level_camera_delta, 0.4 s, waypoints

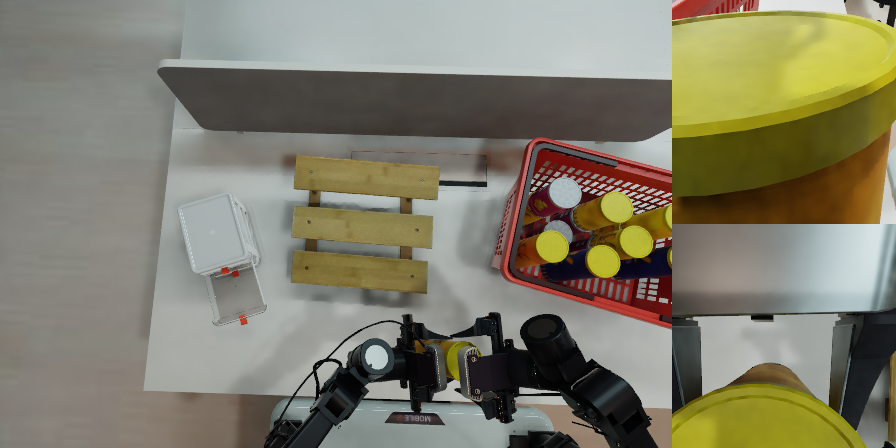R 217 764 -105, -66 75 -3, -4 0 100, 87. L 209 818 -104, 96 27 5, 6 -2 -100, 67. Camera 1079, -1 98 19, 100 1 0

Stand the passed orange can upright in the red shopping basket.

R498501499499500501501 L501496499501501499459
